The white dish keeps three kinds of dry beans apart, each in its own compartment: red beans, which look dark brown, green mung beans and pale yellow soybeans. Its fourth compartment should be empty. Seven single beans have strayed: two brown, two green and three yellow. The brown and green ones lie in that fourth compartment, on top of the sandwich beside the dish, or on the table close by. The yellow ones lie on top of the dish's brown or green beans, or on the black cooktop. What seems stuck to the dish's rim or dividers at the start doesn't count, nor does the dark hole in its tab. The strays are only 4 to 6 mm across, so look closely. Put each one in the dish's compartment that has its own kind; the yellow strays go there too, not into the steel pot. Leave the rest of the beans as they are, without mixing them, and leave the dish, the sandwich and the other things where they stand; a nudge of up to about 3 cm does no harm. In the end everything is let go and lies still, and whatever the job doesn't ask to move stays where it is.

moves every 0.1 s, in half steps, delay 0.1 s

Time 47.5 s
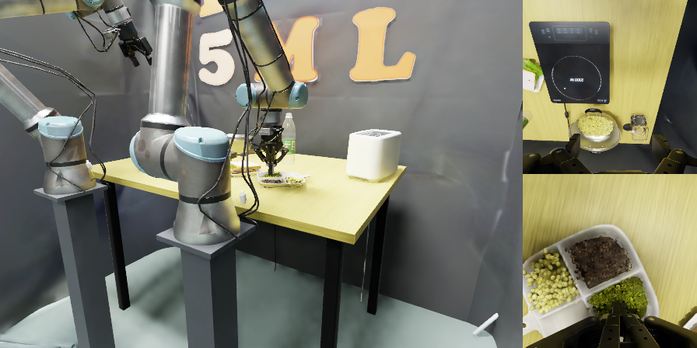C514 R508573528500600500405500532002 L379475588528587540415503553088

R498506501
R498506501
R500506500
hold
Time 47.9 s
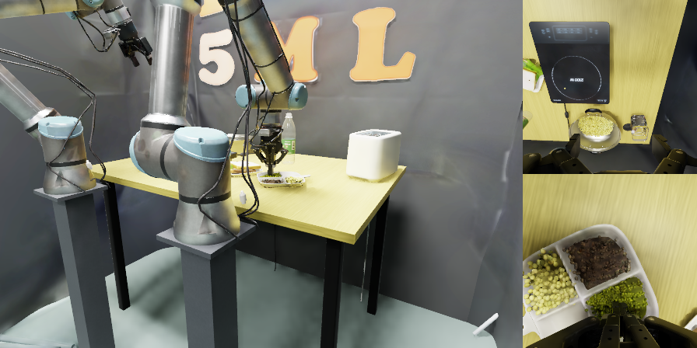C514 R507574528500600500405500532002 L379475588528587540415503553088

hold
hold
hold
hold
R501498502498500501514
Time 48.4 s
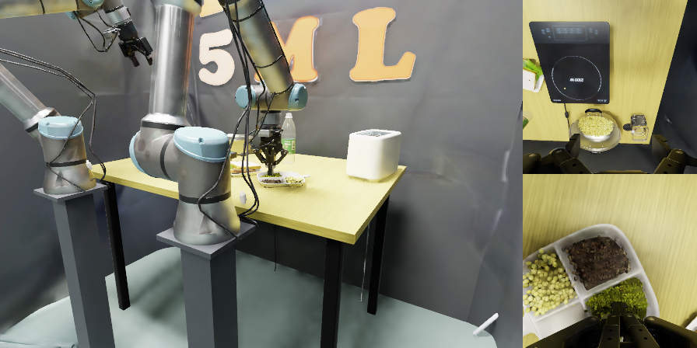C514 R507574527500600500405500532002 L379475588528587540415503553088

R501498502500500500509
R501496502500500500509
R501496502500500500509
R499482503
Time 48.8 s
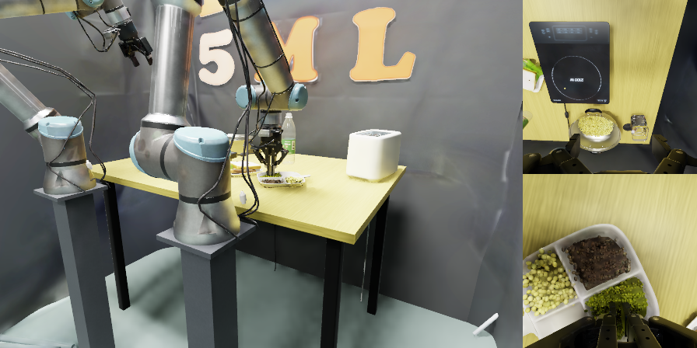C514 R507574528500600500405500532012 L379475588528587540415503553088

R498468504
R494460510
R490456515
R490462515
